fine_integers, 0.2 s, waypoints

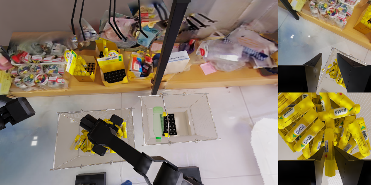R 253 133 89, 3 6 -100, 86 -52 -1, 15. L 309 396 383, 42 21 -88, 45 -89 1, 28. Camera 202 -12 814, 36 -2 -93, -6 -100 0
25307,13308,8873,-26993,-15243,-916,1526,30899,39564,38289,-28703,-6798,-7171,2830

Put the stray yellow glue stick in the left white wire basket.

25325,13370,8844,-26991,-15249,-884,3632,30900,39562,38294,-28704,-6776,-7178,2952
